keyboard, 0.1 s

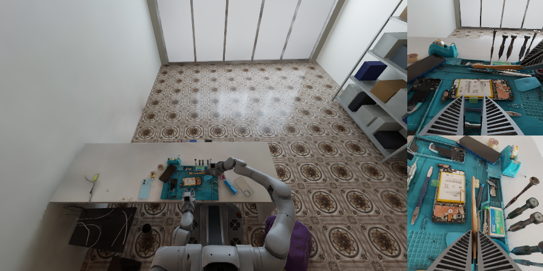R -17 1224 653, -57 80 21, 0 -26 97, 6. L -150 1216 509, -6 50 86, 100 0 7, 29. Camera 1289, -2 75 66, 100 3 0

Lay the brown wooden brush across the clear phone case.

R> x5 L> z2
